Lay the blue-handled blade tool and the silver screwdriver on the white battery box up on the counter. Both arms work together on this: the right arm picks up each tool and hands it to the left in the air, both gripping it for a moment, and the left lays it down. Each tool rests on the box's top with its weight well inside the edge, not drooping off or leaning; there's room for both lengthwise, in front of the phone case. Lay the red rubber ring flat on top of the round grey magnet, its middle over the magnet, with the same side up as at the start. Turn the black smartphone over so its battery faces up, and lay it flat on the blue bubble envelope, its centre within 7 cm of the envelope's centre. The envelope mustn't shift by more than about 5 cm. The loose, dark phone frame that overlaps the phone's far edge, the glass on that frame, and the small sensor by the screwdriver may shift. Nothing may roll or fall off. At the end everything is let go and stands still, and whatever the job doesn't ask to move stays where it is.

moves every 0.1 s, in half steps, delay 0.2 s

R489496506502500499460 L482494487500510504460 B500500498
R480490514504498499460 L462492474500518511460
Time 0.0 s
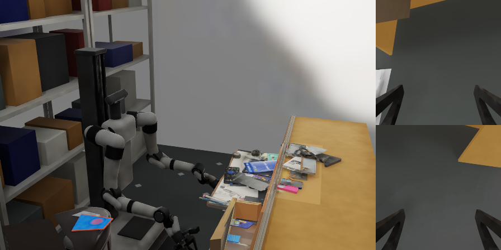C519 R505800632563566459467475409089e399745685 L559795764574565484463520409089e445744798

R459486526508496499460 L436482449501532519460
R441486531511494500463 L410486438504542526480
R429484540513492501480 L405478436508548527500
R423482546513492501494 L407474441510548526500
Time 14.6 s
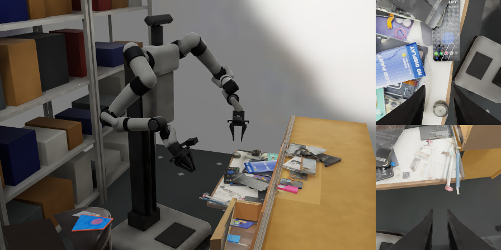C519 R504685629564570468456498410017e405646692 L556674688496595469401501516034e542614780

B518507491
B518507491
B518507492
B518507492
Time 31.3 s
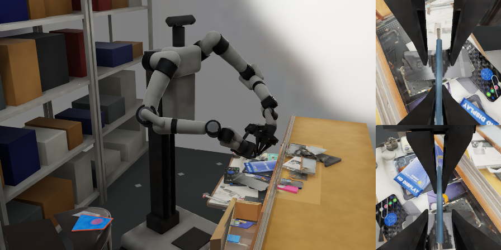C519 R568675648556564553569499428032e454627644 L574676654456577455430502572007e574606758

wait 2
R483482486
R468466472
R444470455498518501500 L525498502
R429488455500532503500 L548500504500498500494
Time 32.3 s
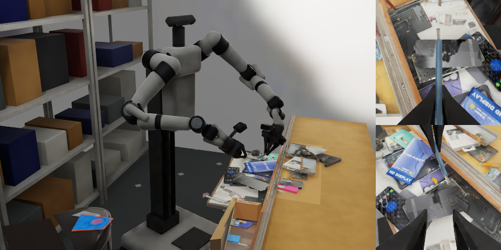C519 R552672635571563531542497409032e435625648 L591677655461577450423502564007e574606757

R414550481504556505500 L585504508497472505494
R413552486504556505500e440516571 L564502504495478504494
R413552486504556505500e451518575 L540500498497486503494
R418546483503556503500 L528500500498490501494
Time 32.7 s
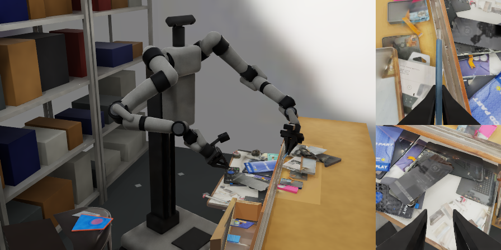C519 R535682628576565499500498400032e421629661 L611678658470575441411501546007e575607755

R425550476504556502500 L513496497
R432552478506554501500 L506494495
R454552473503546500500 L505496496
R471554472503536500500 L505496496
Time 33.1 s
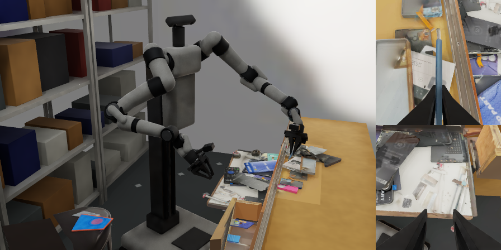C519 R519691622569566471462499407032e416635675 L614679659472575440410500543007e574608754

R490538482502522499500 L506494498
R497520481499516498500 L506494498
R504506489499508498500 L504496499
R503500497
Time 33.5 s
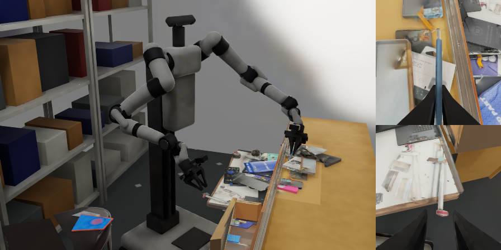C519 R514701618562567459445500417032e418639683 L614678658472575440409500542007e574608753

R503496500
R503496500
hold
R503498500
R503498500
hold
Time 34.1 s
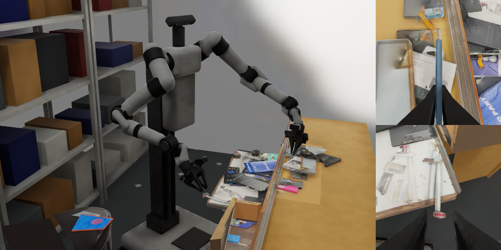C519 R514701618561567458444500417032e419640683 L614678658472575440409500542007e574608753

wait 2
R505508496 L508512501498496501494
R510518494 L515524503498492501494
R509522492 L511532504500492500494
R508518494 L504532502501494502494
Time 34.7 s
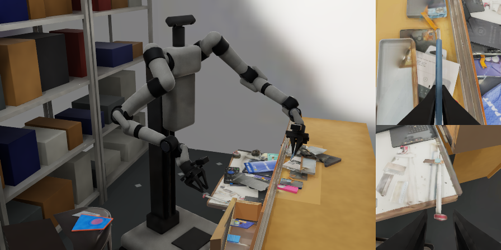C519 R516703617561567458444500417032e420641682 L617680659475574438408501539007e574609752

R505514496 L503522497
R501512502e510510515 L502516496
R501510502e510510518 L498512494
R498510501 L495510497
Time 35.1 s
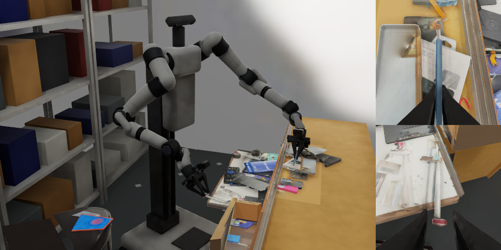C519 R517706616562566457444499417032e423642682 L619685659477575438407501536007e573611749

R494510502 L493506498
R496506501 L494506499
R498504501 L493504501
R498504501 L491502502
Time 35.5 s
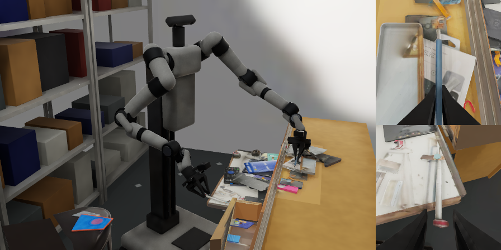C519 R517707616562566457443499418032e424643684 L620686658477574437407502536007e573611747

R498502501500498500468 L491502502500502503514
R498502501500498500468 L491502502501502502507
R497502503501498502482 L493500501
R498502501501500502494
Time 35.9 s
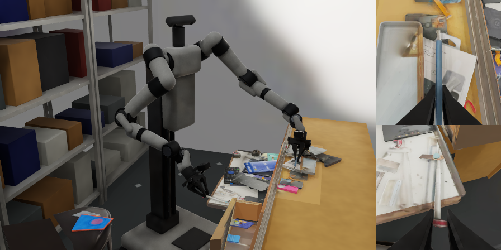C519 R517707616562566457444499417007e424643684 L619687658477574437407501536015e572611747

R498500501500500500494
R498500501500500500494
R483496511
R467492523 L500496500
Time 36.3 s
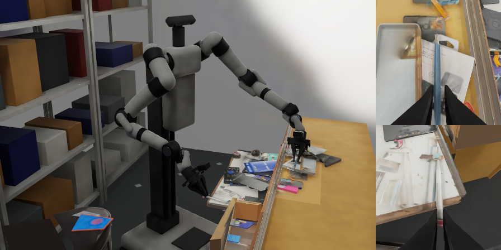C519 R517707616562566457444499417007e423643685 L619687658476574437407501537014e572611747

R454490533 L502492499
R457484536 L503490500
R482458528500492500494 L503488500
R507438520500484500494 L503486500
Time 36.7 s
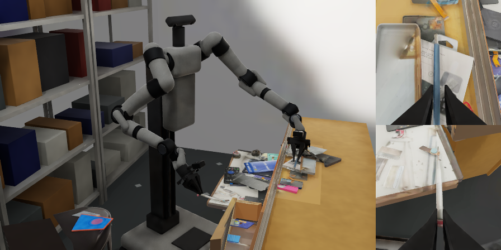C519 R509706621561567457443499418006e418640687 L618686658476574437407501537014e573611748

R540422516499472498494 L506478498
R558426522499464498494 L507470496
R577444530499452498494 L506460498
R588454528499446498494 L504452499499502498500
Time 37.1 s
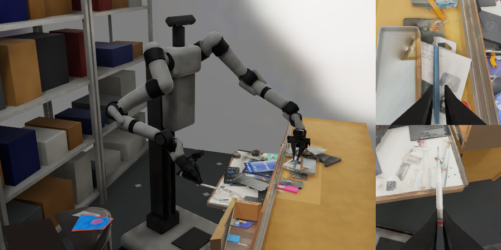C519 R514694626567567470459500409006e414636683 L619683658476574438407500537014e573610750

R594462534499442498494 L486454502500508497525
R590466527496444501494 L465460505502514499525
R591462525494444499494e558458389 L435462510502522499514
R596454521495444497494e570460400 L422464516503526497500
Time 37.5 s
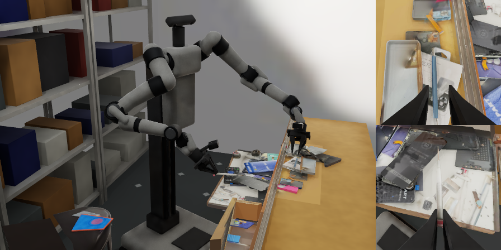C519 R532688635574568500498502400006e420631665 L614675657472574439409501542037e575606755

R596454519495444497494 L413464518503530497500
R596454519495446497494 L413460518503530497500
R600450523498448494494 L418466514503528497500
R599450524498448494494 L428472511502524496500
